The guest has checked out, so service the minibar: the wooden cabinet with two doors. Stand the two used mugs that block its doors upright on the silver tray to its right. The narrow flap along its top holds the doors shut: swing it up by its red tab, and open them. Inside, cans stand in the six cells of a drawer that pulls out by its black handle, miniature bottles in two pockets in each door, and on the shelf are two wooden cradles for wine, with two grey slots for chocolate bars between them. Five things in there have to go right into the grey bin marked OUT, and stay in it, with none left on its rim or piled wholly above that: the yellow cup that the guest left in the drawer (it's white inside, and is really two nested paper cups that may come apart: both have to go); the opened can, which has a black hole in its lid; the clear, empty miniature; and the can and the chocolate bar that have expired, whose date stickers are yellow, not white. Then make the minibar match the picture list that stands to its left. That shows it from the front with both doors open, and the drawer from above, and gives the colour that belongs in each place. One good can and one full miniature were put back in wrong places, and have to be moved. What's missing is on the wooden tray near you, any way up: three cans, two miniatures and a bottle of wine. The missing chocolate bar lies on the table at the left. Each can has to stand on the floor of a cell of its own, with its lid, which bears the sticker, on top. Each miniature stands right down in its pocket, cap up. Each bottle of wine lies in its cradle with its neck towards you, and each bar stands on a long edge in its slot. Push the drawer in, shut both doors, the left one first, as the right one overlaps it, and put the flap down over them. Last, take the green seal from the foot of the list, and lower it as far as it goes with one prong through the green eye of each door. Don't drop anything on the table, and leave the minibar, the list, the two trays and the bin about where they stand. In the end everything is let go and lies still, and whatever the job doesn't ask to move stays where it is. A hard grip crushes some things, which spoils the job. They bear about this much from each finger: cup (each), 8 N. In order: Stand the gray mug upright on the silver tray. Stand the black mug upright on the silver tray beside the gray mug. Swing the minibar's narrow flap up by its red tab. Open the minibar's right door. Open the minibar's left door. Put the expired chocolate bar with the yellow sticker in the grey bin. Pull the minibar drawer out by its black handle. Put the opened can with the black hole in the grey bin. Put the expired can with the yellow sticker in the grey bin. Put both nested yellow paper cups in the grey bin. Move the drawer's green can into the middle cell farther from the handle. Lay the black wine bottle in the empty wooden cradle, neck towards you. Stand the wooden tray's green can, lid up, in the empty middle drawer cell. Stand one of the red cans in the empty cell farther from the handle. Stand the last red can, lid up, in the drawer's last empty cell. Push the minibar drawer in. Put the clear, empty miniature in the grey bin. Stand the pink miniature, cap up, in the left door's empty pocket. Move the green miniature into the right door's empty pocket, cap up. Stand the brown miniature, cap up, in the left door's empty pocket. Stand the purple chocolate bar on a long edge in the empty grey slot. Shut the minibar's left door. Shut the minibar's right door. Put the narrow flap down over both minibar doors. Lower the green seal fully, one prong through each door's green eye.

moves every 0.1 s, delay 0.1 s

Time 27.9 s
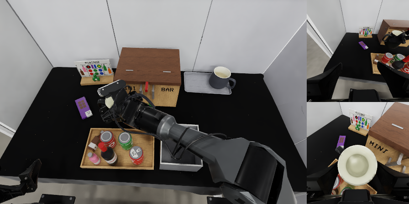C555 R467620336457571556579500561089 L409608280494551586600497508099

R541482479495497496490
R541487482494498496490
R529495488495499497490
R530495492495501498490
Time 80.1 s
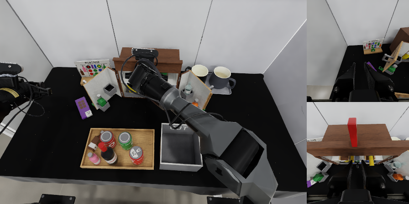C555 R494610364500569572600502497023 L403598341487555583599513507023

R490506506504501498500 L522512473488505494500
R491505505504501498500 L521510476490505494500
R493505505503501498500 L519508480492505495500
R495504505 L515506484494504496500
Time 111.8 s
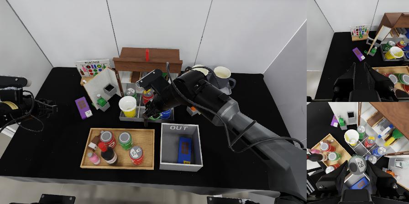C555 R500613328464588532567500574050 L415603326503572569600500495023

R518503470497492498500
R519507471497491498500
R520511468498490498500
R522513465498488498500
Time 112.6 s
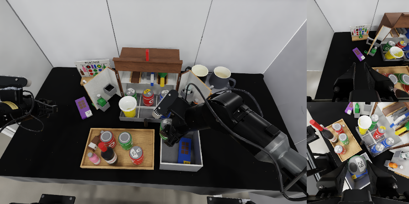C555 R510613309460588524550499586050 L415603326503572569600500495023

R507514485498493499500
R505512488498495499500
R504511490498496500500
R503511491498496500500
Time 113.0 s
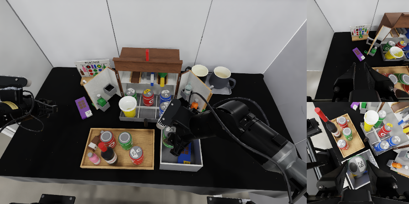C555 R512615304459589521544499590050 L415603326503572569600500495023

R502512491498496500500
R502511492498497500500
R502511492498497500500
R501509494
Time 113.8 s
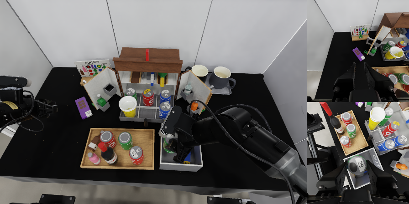C555 R513618301457589518538500592050 L415603326503572569600500495023

R501506498
R500505499
R500503500
hold
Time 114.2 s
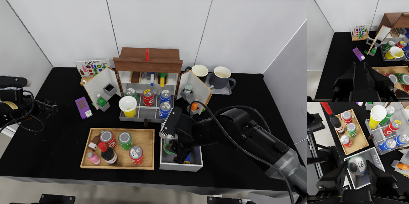C555 R513619300457589517538501592050 L415603326503572569600500495023

hold
hold
R500510500
R500518500
R500525501
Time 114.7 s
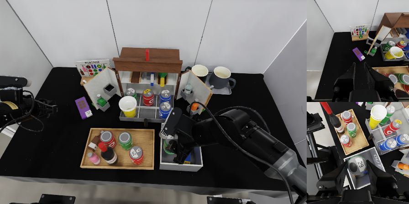C555 R513620300457589517539501592050 L415603326503572569600500495023

R500528501
R500528502
R499528502
R499519502
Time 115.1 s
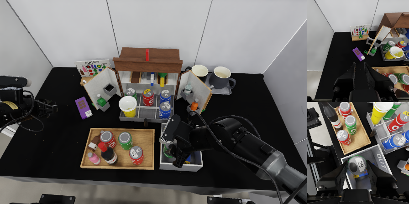C555 R514629300457589517538501592050 L415603326503572569600500495023

R499516502
R499515501
R500516501
R500513500
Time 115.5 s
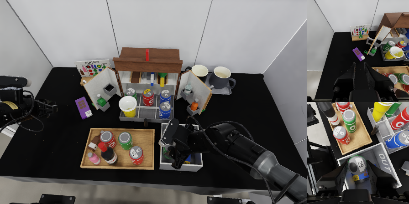C555 R513635300457589517539501592050 L415603326503572569600500495023

R500511501
R500510501
R500510500
R500510500
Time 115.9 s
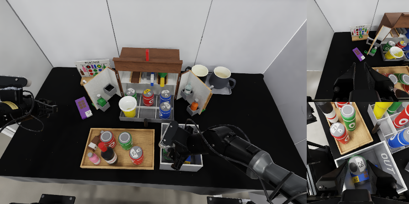C555 R513638300457589517539501592050 L415603326503572569600500495023

R500510500
R500509500
R500506500
R500503500
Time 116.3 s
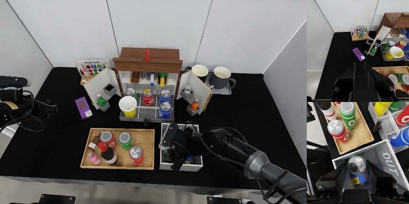C555 R513641300457589517539501592050 L415603326503572569600500495023

hold
hold
hold
hold
hold
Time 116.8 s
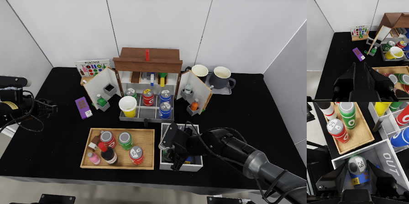C555 R513641300457589517539501592050 L415603326503572569600500495023

hold
hold
R500500500500500499514
hold
R500500500500500500496
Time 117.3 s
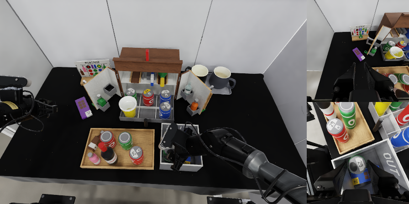C555 R513641300457589517539501592058 L415603326503572569600500495023

R500501498500500500491
R500501498500499499493
hold
hold
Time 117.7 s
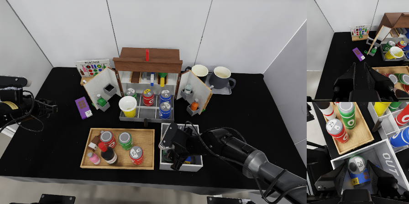C555 R513641301457589517539501592052 L415603326503572569600500495023

hold
hold
hold
R500500500500500500510
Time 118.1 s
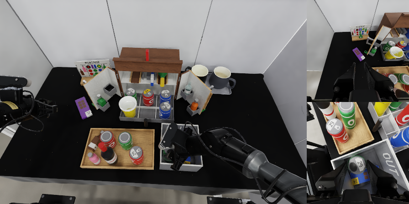C555 R513641300457589517539501592051 L415603326503572569600500495023

R500500500499500500510
R500500500499500500506
hold
hold
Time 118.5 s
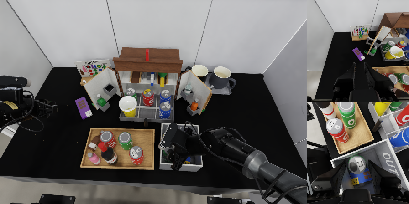C555 R514642300458589517538501592060 L415603326503572569600500495023

hold
R503487498
R506473497
R505466507499506499500
R504464519499512498500
R499473533498518496500
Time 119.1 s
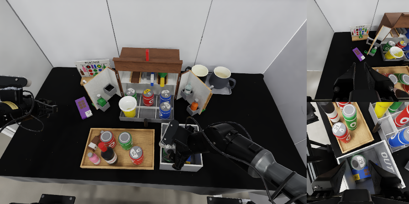C555 R514635300459590515540503592060 L415603326503572569600500495023

R495483539498521495500
R491492542498523495505
R489494542499524495505
R488495542500524496505
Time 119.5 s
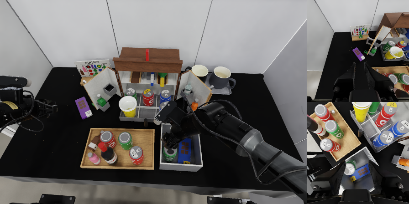C555 R513630313468593521560502580064 L415603326503572569600500495023

R487495542502524497500
R487496542503524498500
R486495542504524499500
R485496541506523500500
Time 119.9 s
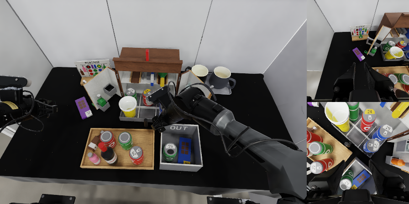C555 R509629326479594528579499561067 L415603326503572569600500495023

R484496541507523500500
R483496540508523501505
R483495539508523502505
R483495537509522504500
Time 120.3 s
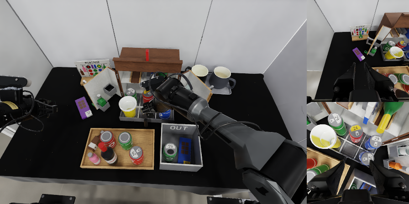C555 R504630340489592538592495539070 L415603326503572569600500495023

R484495534509521504500
R488496524508515503500
R490496520507512503500
R490495518507511503500
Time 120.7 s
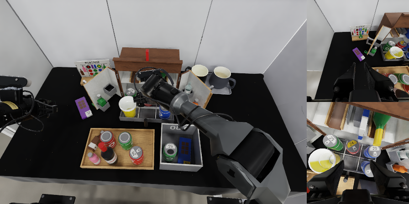C555 R499630349496588547598495518071 L415603326503572569600500495023

R490495518507511504500
R491494516507509503500
R493495513506507503500
R494494511505506503500
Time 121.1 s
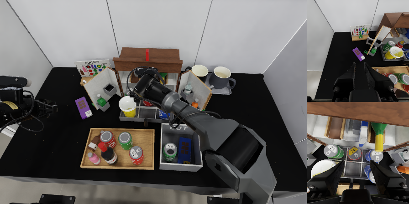C555 R496631355500586552600496507071 L415603326503572569600500495023

R494494510505506503500
R494494510505505502500
R494495510505505502500
R495495508504504502500
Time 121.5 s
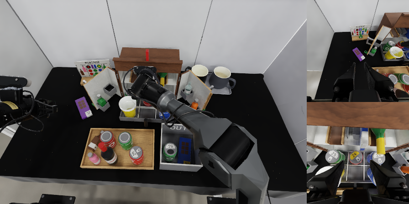C555 R495631357501584555600498500071 L415603326503572569600500495023

R497495505503502501500
R498494503
R499494502
R499494502
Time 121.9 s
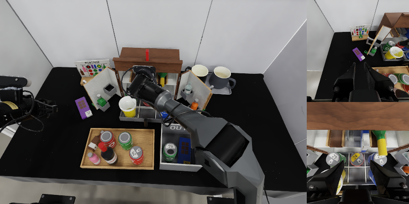C555 R494631359502583556600499497071 L415603326503572569600500495023

R499494502
R499495502
R499496501
R499497500
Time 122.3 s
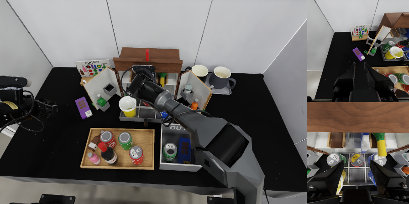C555 R494630359503582557600499497071 L415603326503572569600500495023

R499498500
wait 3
R500507503
R501515507
R501522509501500501500
R501527509
R503525508
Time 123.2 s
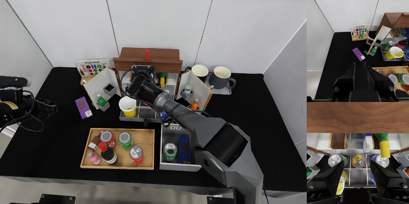C555 R493631360501581559600500498071 L415603326503572569600500495023

R504522507
R504519506
R504517505
R504515504
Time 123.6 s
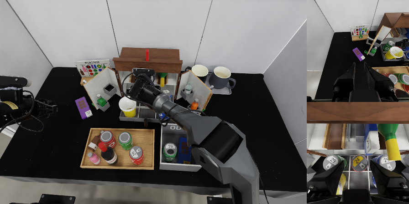C555 R492637362501581559600501498071 L415603326503572569600500495023

R505512503
R505510502499501499495
R505509501499501499495
R505509501499501499491
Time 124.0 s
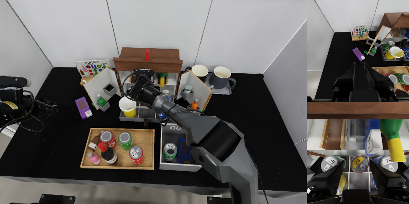C555 R493638363501581559600501498069 L415603326503572569600500495023

R504509501499500499491
R504507501499500499491
R503504501500500500491
R501502500500500500491
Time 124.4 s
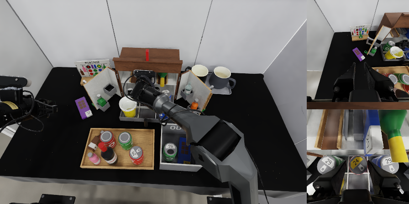C555 R493639363501581559600500497058 L415603326503572569600500495023

R500501500500500500491
R500500500500500500491
R499500499500500500491
R499500499500500500495
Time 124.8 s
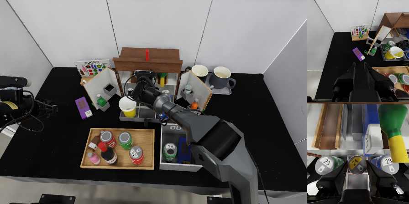C555 R494640363502581559600500497050 L415603326503572569600500495023

R499500499500500500495
R499497497504500500495
R498495495508500500506
R498494495510499500500
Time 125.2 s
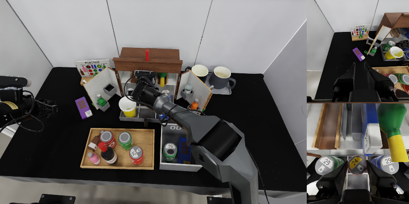C555 R494640363502580560600500497050 L415603326503572569600500495023

R499493495510499499500
R498493496507499499500
R497495496504499499500
R496496497
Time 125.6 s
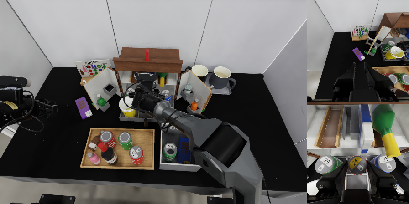C555 R495639363503574567600500495050 L415603326503572569600500495023

R496496497
R496496496
R496497496
R497497497
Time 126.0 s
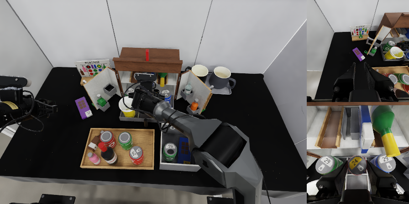C555 R495639362503573568600500495050 L415603326503572569600500495023

R498497498
R499498499
R500498500
R500497501
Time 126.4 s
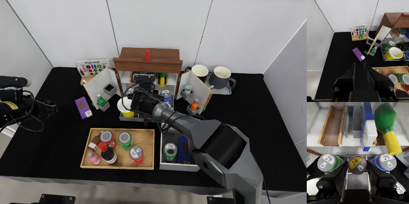C555 R494639361503573568600499496050 L415603326503572569600500495023

R500497502
R500497502
R500497501
R500497501
R500497501
R500498501
R500498501
R499490499
R497481497
R497475495
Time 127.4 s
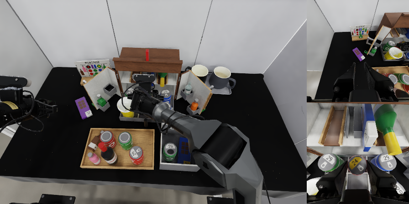C555 R493638361502573568600499497050 L415603326503572569600500495023

R498472493
R500473492
R501474492
R501474492
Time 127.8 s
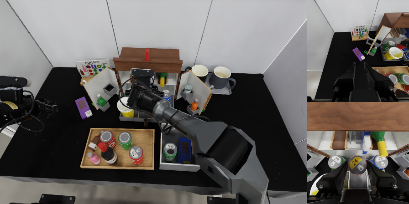C555 R493629360503573568600499497050 L415603326503572569600500495023

R501474493
R505478486496499500500
R509482480494498500500
R509487473493497500500
